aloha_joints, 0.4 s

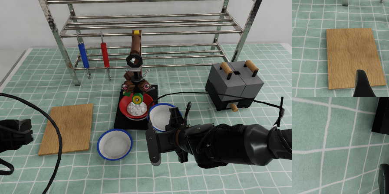R joints 54 100 -48 -70 26 11, 300 -48 65, 64 15 -75, 74 15 66, 4. L joints -1 37 -32 0 35 -2, 228 292 215, 79 0 -61, 0 -100 0, 34. Camera 0 29 528, 69 -2 -72, -3 -100 -1
[-0.010, 0.637, -0.559, -0.008, 0.615, -0.037, 0.34, 0.941, 1.738, -0.834, -1.222, 0.459, 0.199, 0.04]

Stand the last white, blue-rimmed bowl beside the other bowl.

[-0.010, 0.637, -0.559, -0.008, 0.615, -0.037, 0.35, 1.096, 1.746, -0.768, -1.287, 0.492, 0.344, 0.00]
